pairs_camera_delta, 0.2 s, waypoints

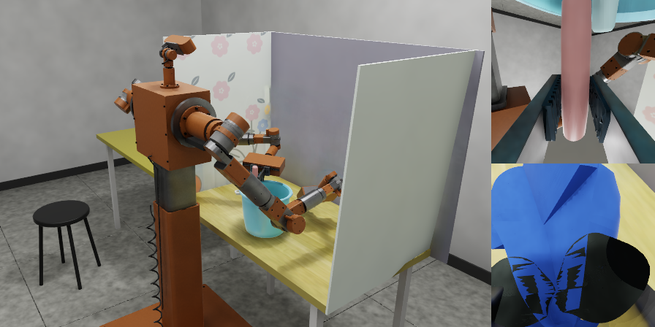R 285 181 1992, -16 46 87, 97 -8 22, 27. L 38 55 1765, -33 45 -83, 94 15 -29, 23. Camera 905, 0 -94 -34

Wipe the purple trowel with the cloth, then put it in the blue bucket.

R: position x=+0 y=+10 z=+3 rotation rx=-0.2 ry=-0.1 rz=+0.1 grip=-5 | L: position x=+0 y=+12 z=+7 rotation rx=+0.1 ry=+0.0 rz=-0.1 grip=-5
